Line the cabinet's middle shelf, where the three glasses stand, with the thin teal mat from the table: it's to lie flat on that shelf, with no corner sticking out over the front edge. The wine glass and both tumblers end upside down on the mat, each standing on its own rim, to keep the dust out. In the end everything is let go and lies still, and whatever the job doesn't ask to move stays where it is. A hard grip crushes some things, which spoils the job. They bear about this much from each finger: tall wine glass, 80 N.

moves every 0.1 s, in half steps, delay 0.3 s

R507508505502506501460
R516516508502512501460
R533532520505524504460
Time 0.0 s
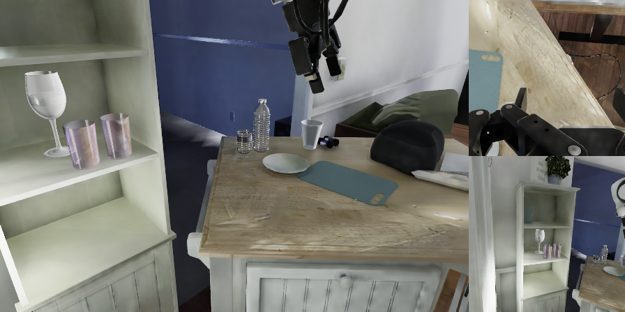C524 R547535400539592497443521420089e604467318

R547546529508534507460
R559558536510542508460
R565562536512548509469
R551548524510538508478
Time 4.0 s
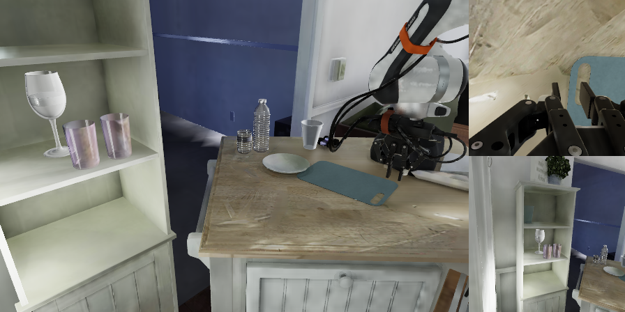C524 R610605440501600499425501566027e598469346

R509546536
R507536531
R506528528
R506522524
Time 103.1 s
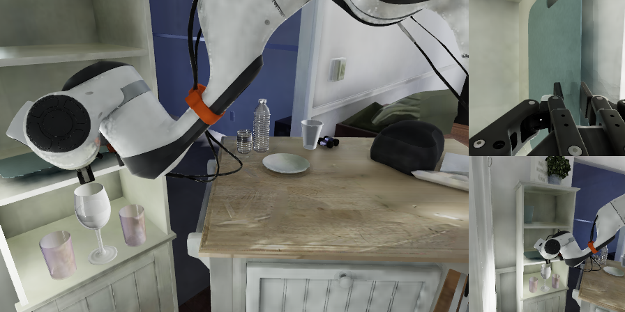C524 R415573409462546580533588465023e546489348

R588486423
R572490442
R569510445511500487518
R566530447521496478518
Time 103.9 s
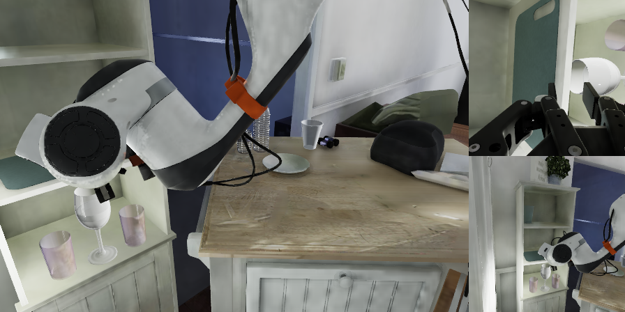C524 R431573391462546580539587469037e555480340

R496572499539484462500
R488582502540484460500
R484584502540484458500
R481584503540484458500
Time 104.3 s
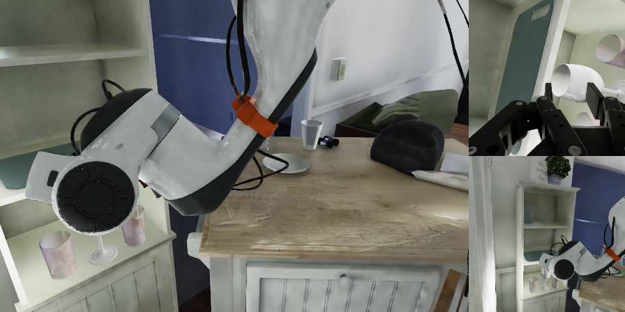C524 R435579388462539584551585483041e553481338

R478580502540482460500
R475578503540482460500
R475578503541484460500
R474578505541484460500
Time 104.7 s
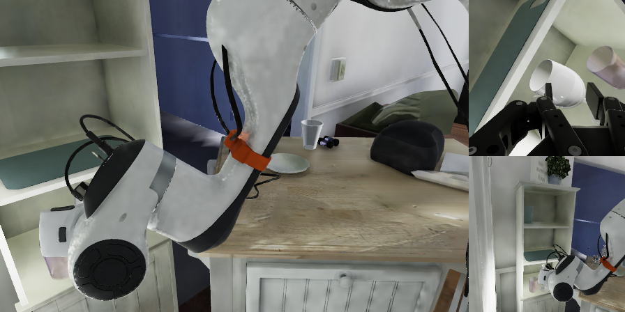C524 R436590388461529587566575504041e545487339

R473580502541484460500
R473582502541484460500
R473582502541484460500
R474582500541484460500
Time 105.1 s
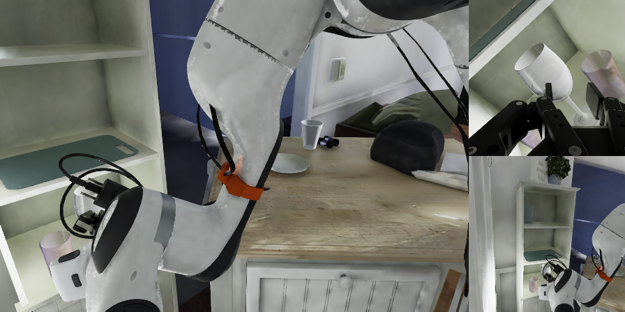C524 R435601388458520588577559524041e537494339

R474582500543484461500
R473582504543484461500
R471584508543484461500
R461578523540486464500
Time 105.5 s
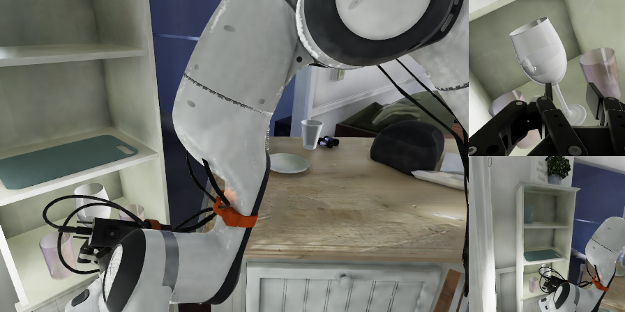C524 R433612389452512587583537541041e530503338

R456570534535488471500
R452558539531492476500
R461542528522496483500
R465528523515498489500
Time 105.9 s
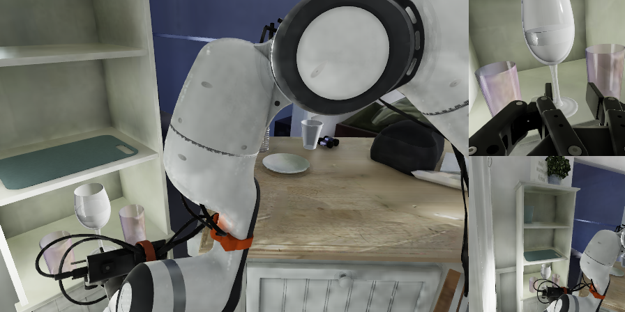C524 R431622391446505584584513553041e524513337

R467520519509498493500
R469516520506498496500
R470516521
R473520519
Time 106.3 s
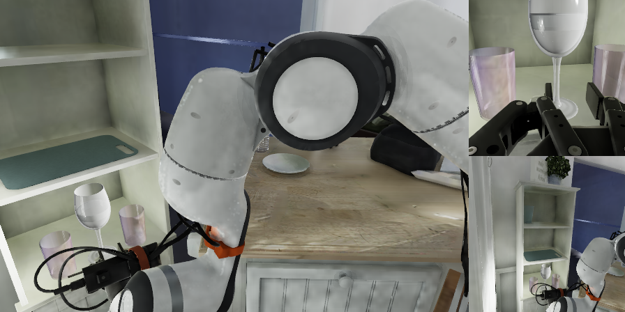C524 R427626396444501583583502556041e521520338

R476522518500500494500
R477524519500500494500
R479524520500500494500
R482526519500502494500
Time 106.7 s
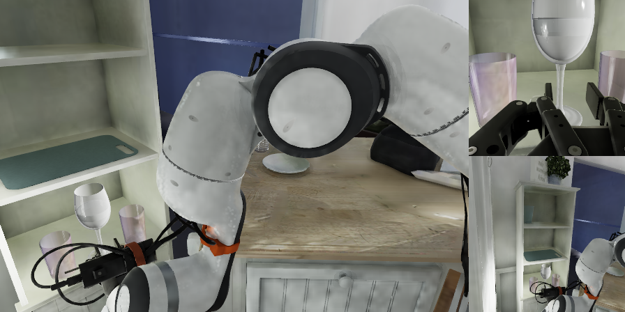C524 R424625399443499582582502557041e521522338

R486526514500502494500
R488526508500502494500
R491526507498500493500
R491526505498500495500
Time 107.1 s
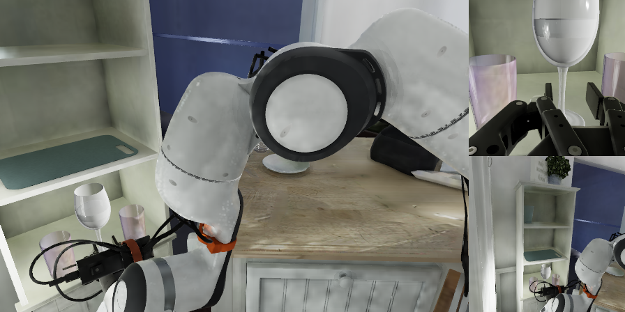C524 R422625401443498582582502557041e521523339

R491524505
R493520506
R494516504
R497510501
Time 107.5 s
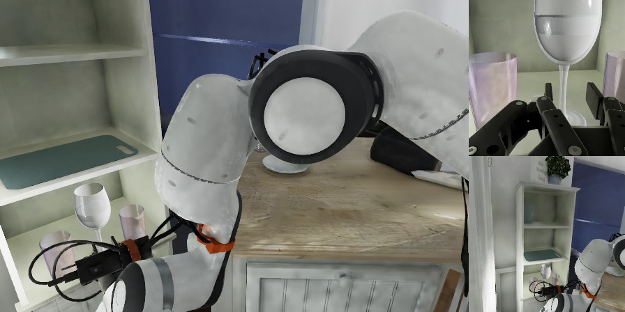C524 R422626401443499582582501557041e520524339

R499504497
hold
R499496497
R501496498
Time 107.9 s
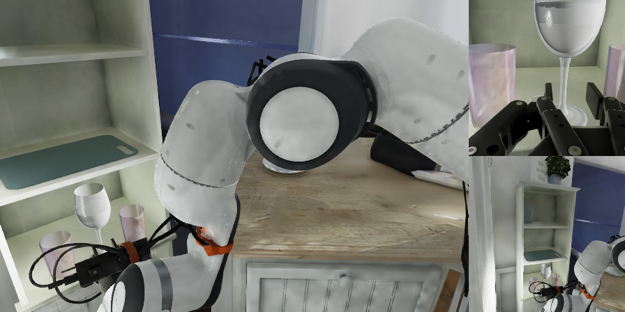C524 R421629402443500582582500557041e520526340

R502496501
R504496501
R502496501
R503496499
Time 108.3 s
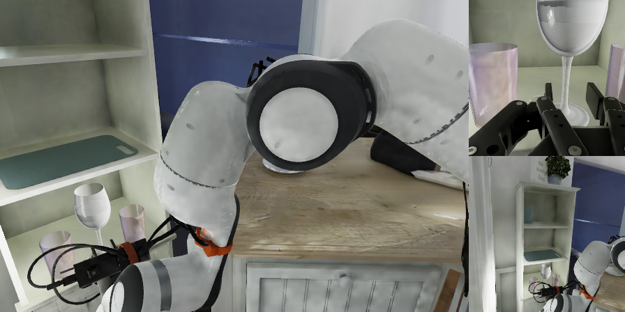C524 R421629402443500582582500557041e520526340

R503496499
R503496499
R503496499
R503496499
R503496499
R503496499
R503496499
R503498499
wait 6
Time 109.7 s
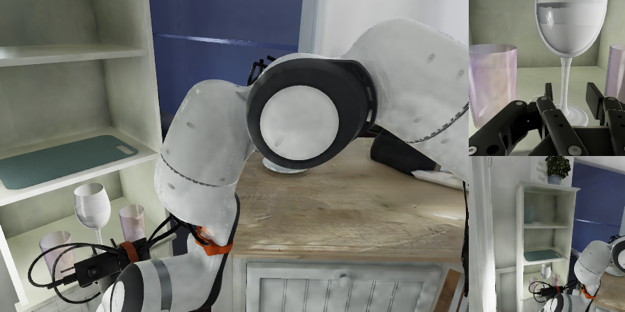C524 R421628402443500582582500557041e520526340

R491500512
R483500526
R470500544
R460502557
R462506552
R465512544
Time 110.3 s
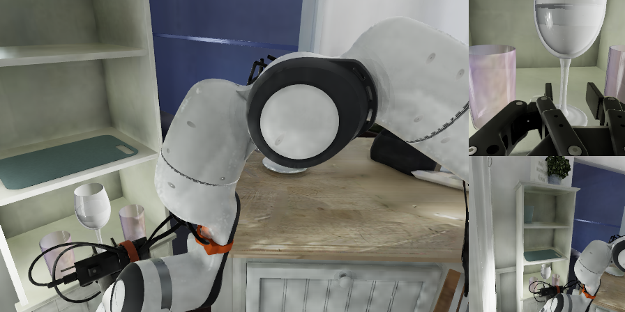C524 R421628403443500582582500557041e520525341

R466520536
R466522532
R467522530
R471520525
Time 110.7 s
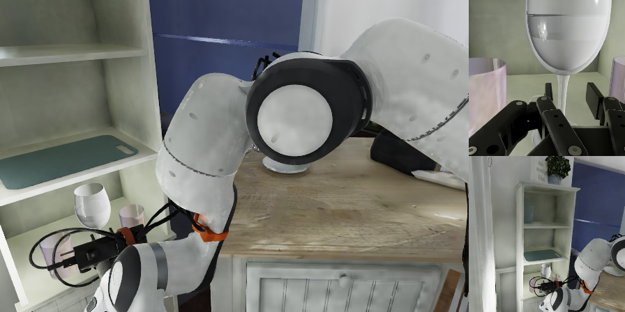C524 R418626409444501583583501556041e521526343

R476520518
R480520512
R482518508
R484518507
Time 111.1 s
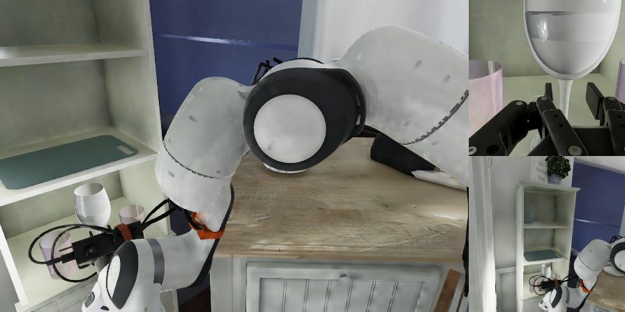C524 R415626413444501583583501556041e520528345

R484518507503500499460
R487514506503500499460
R490510505502500501462
R493506502502500501472
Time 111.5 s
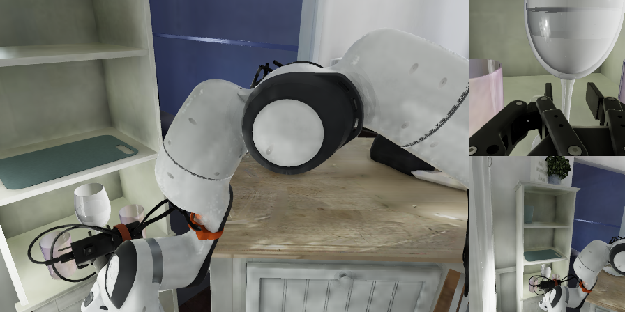C524 R414627413444501583583500556039e520530345

R496500500500500500481
R500498500500500500490
R503498499500500500490
R503498499500500500490
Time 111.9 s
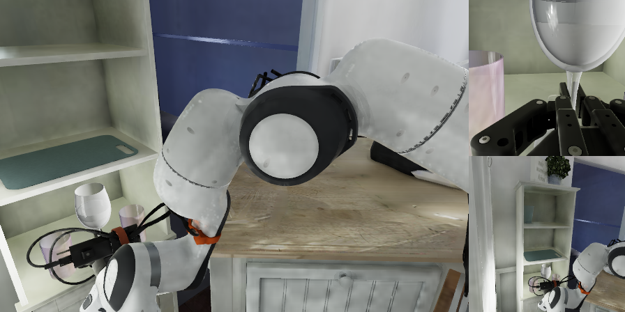C524 R413629414444500583583500556011e520533345

R503498499
R503498499
R503498499
R503498499
R503492499
R503486499
R503476499
R503466497
R501466496
R504470495
R507478494
R509484495
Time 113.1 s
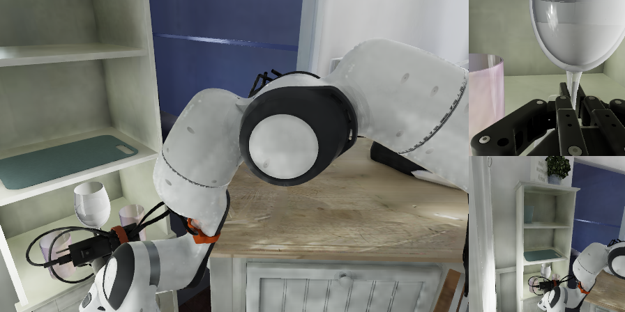C524 R412628415444500583583500556010e520533345

R509486495
R509486495
R509486495
R506488496
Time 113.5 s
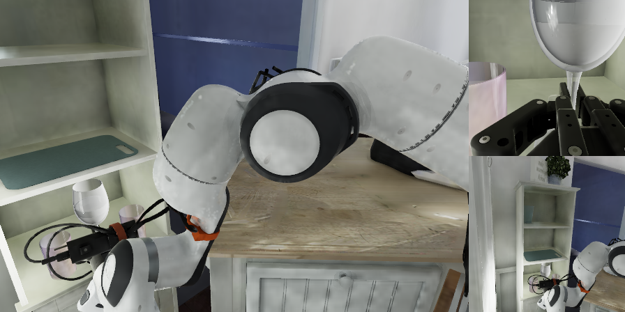C524 R412626415443500582582500557010e520531345

R505492498
R503498499
hold
R501504503
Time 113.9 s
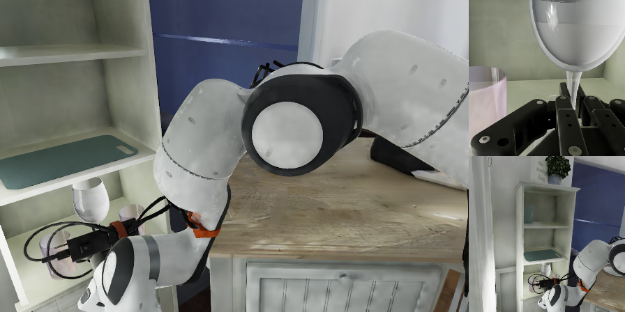C524 R413625414443500582582500557010e520529345

R499504502
hold
hold
hold
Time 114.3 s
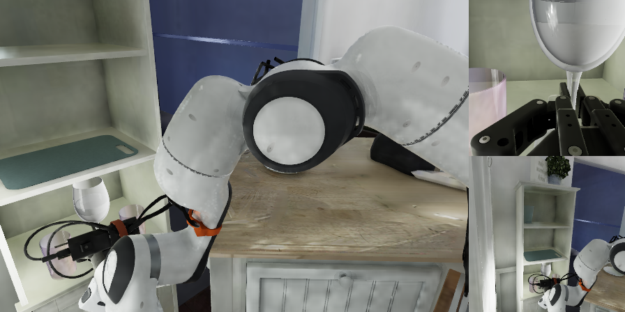C524 R413624414443500582582500557010e520528344

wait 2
R508500486
R519500469
R537498446
R552492428
R558482424
R564476420500500506490
R568474419496500509490
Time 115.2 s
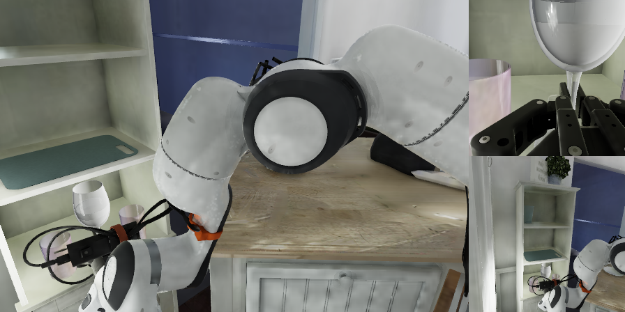C524 R415626410443502582582499557010e520527343

R571472418496500511490
R558474439496500509490
R552468445489500522490
R548464448480500533490
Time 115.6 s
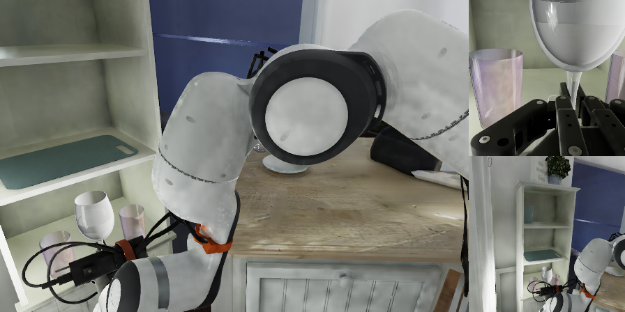C524 R422626398443501582582499557010e521523338

R540454458474502544490
R534446464470502548490
R525438475469500550490
R519432484469500550490
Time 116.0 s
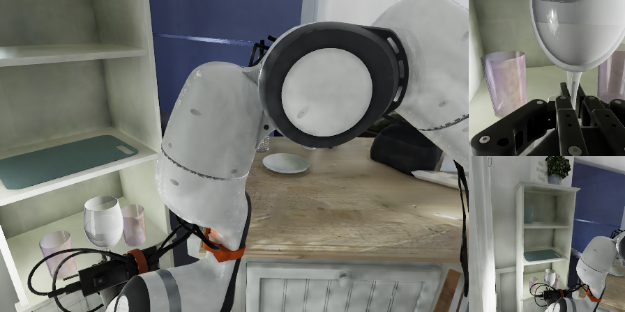C524 R428624390443502582582510556010e522517335

R514428493469500550490
R512428496469502550490
R512426498468502550490
R510426497468502550490
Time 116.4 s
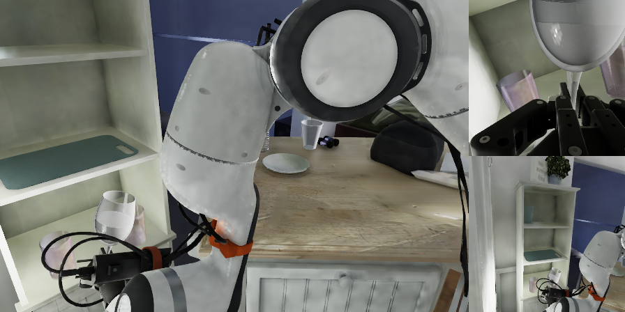C524 R430618385443501582577536553010e525512334

R510428497468500550490
R510428497468500550490
R509430495468500550490
R509432495468500550490
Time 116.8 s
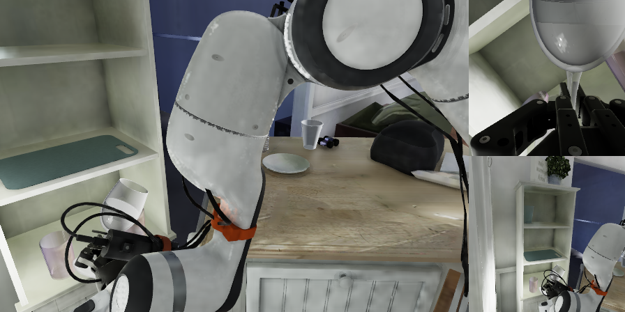C524 R429609385444501583566561544010e528506335

R509432495466500549490
R508434497466500549490
R506434496466498549490
R505434498466498549490
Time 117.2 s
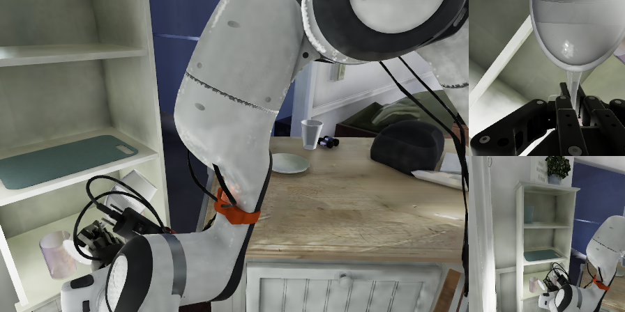C524 R429600384444500583549581533010e532500336

R505434498466498549490
R505432498466498549490
R506432496466498547490
R506432496466498547490
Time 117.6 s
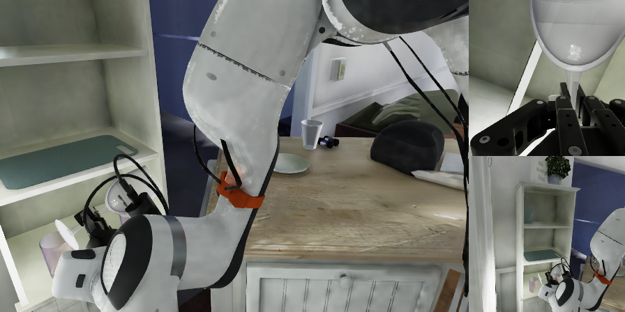C524 R428592384444500583528594519010e536495337

R506432496466500547490
R505434498466500547490
R505434498468498548490
R505434498468498548490
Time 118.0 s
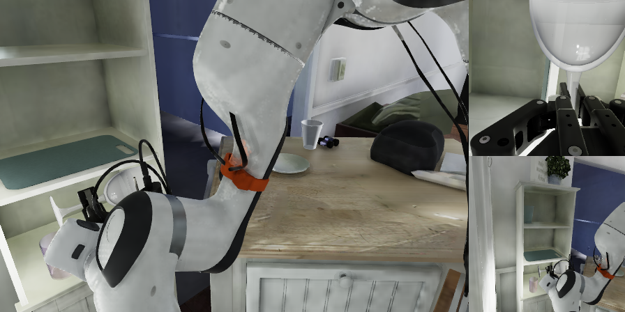C524 R428583383444500583505600504010e541490337

R504434500468498548490
R504434500466498547490
R504432500466498547490
R505432498468500548490
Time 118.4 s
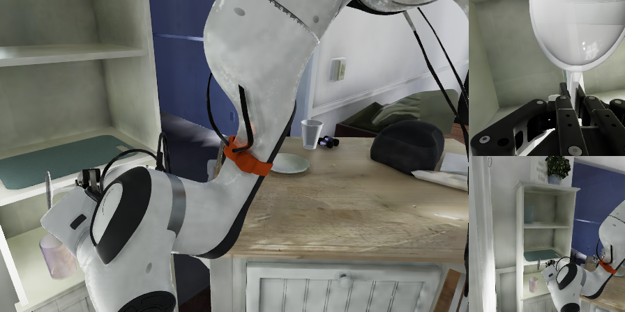C524 R427575383444500583482598488010e545486337

R505432498468500548490
R505434498468498548490
R503434499468498548490
R504434500468498548490
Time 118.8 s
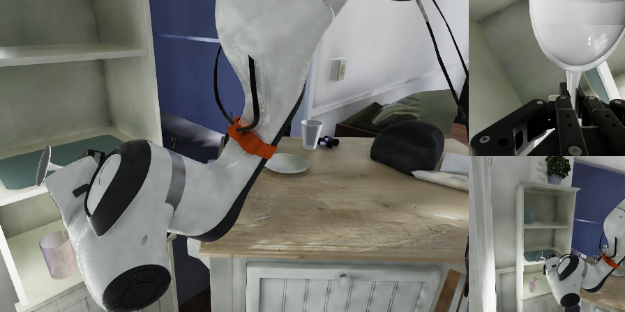C524 R426566382444500583460587473010e549483336

R504432500469500546490
R504432500469500546490
R502432501471500547490
R499434502470498548490
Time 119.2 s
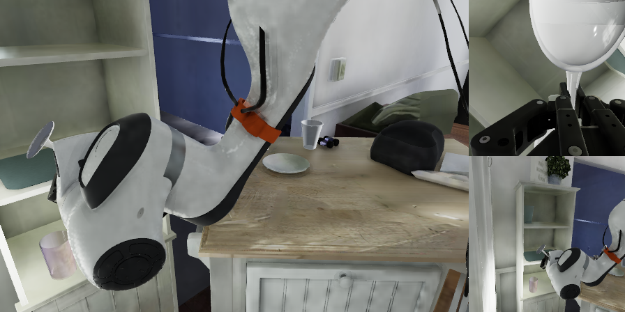C524 R426558382444501583441570460010e554480335

R497436503470498548490
R496440505468498548490
R492444510468500548490
R491448512468500548490
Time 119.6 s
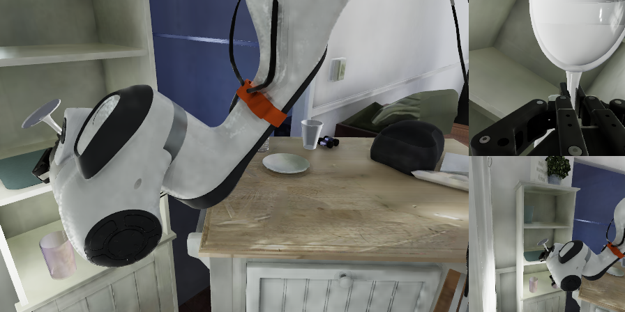C524 R426550381444500583427548451010e558477334

R480462529469500546490
R470474544472500545490
R455484566479500532490
R443490579487500521490
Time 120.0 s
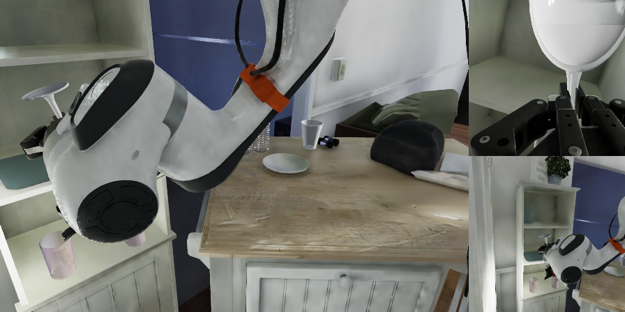C524 R425543382444501583419521445010e561476333

R438496575495498513490
R430498580499496508490
R425500580500496506490
R430498573
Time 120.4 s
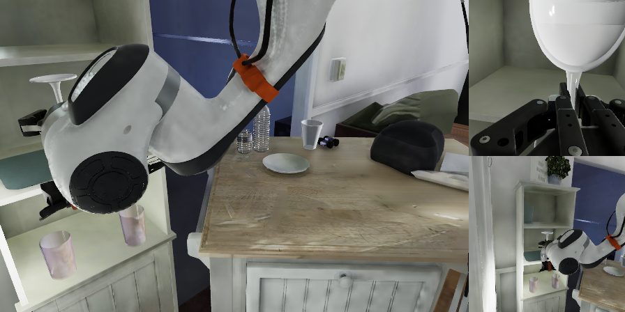C524 R422540389445502584416503445010e559477336

R429498577
R427498581
R432496574
R430496580506498500490
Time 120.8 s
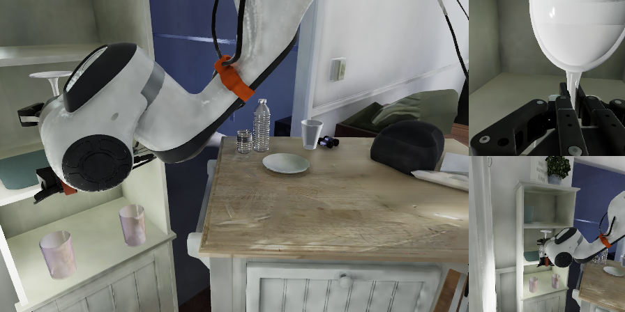C524 R415540400445502583417500445010e554480341

R428496584507498498490
R434496575507496498490
R436498574505496498490
R439498573505498498490
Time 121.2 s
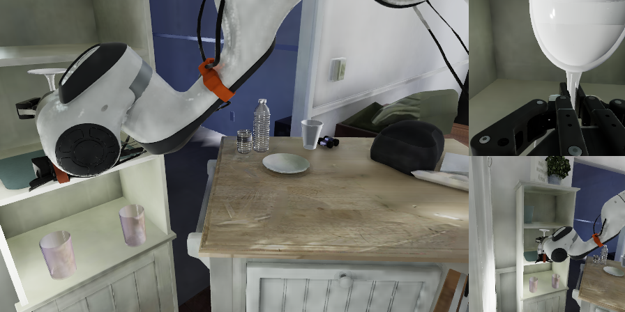C524 R408540410445502583417498445010e549485345

R443496568505498498490
R445496564507498498490
R457498550507498498490
R462502541507498498490
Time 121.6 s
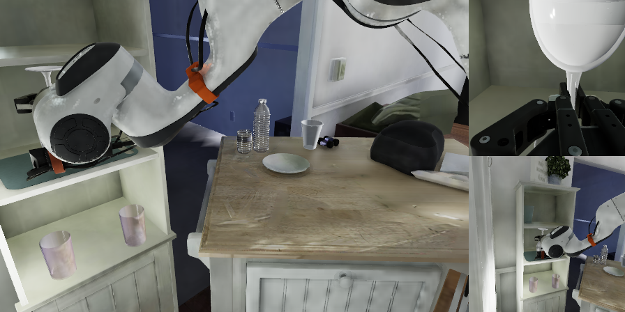C524 R401540418445502583417498445010e544491350

R468504537507498498490
R472506532507498498490
R477510532507498498490
R482512525507498498490
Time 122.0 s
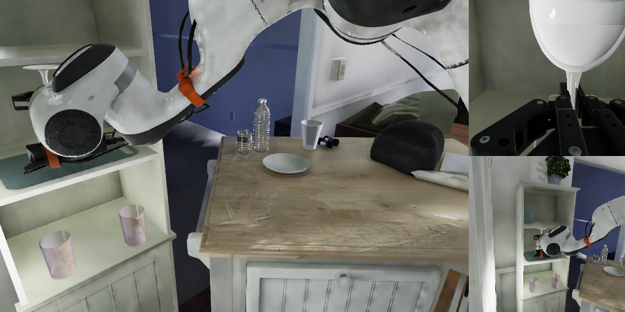C524 R397541424445502583417498445010e541496353

R486514520507498498490
R489512517505498498490
R492512516507498498490
R492512514506498500490
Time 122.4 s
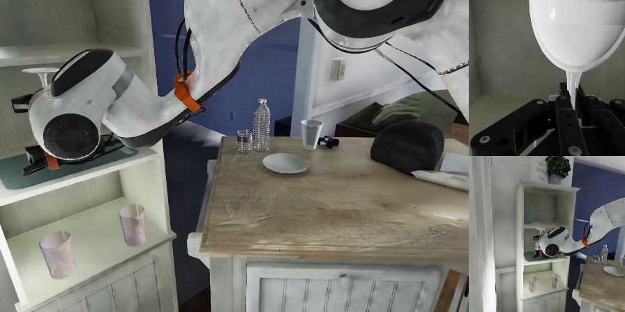C524 R395543426445502583417498445010e539499354

R492510514506498500490
R494506515
R494506515
R494506515
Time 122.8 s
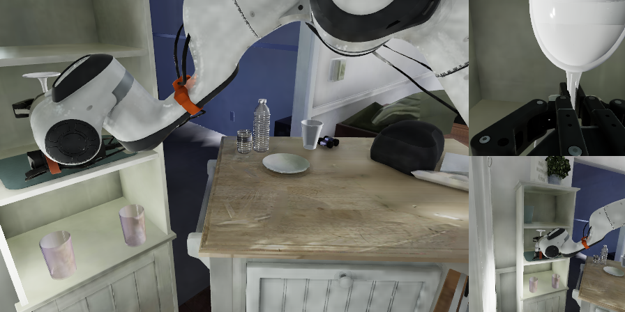C524 R394545426444502583417499444010e539499354

R494506515
R494506515
R496506516
R497506514
R499506508
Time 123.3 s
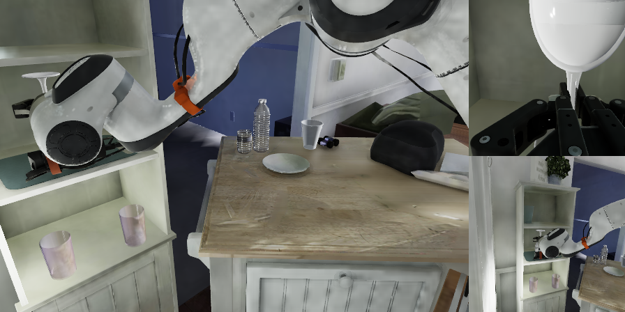C524 R394545426444502583417500444010e538500354

R500506504
R502506501
R503506499
R503506499
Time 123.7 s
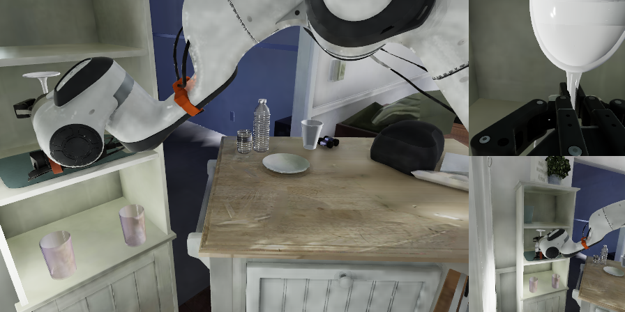C524 R393545427443500582418501443010e538501355

R503506499498500499530
R501506498498500499530
R500504500498500499529
R499494497500500500520
R499480497502500501511
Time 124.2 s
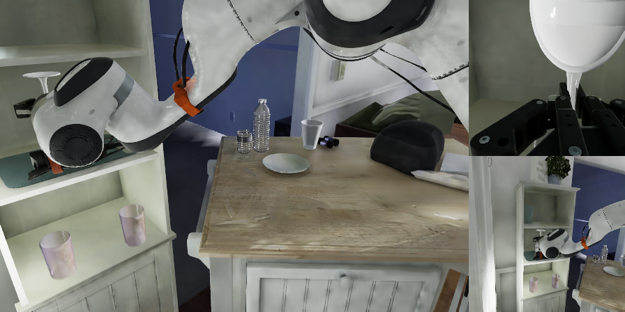C524 R394545428444500583417500444015e538501355

R497474497
R507472481
R520472467
R537472444
